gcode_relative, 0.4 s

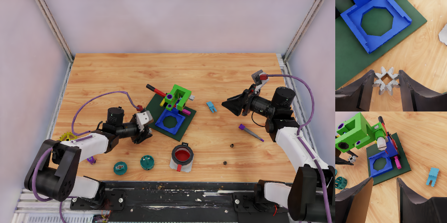R 322 -184 214, 60 78 -17, 68 -61 -40, 37. L 272 123 63, 40 -78 -49, -91 -42 -7, 37. Camera -172 22 954, 52 2 -86, 1 -100 -2

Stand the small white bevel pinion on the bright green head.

T1 G91 G1 X0.0 Y0.0 Z0.0 A0.0 B0.0 C0.0 S38.3
T2 G91 G1 X-2.1 Y-37.6 Z65.0 A-5.4 B-4.8 C18.1 S23.4
